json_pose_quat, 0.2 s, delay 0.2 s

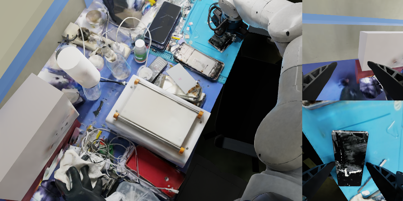R 204 -716 18, -4 -17 -98, 96 -30 1, 82. L 455 192 222, 95 -17 -26, -17 -99 2, 82. Camera 176 3 1012, 16 -32 -93, -89 -45 0
{"right": {"position": [0.204, -0.716, 0.018], "rotation": [0.054, 0.802, 0.591, -0.068], "gripper": 0.082}, "left": {"position": [0.455, 0.192, 0.222], "rotation": [0.059, 0.793, -0.061, 0.603], "gripper": 0.082}}

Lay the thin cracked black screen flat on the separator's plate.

{"right": {"position": [0.203, -0.716, 0.017], "rotation": [0.053, 0.802, 0.591, -0.069], "gripper": 0.042}}
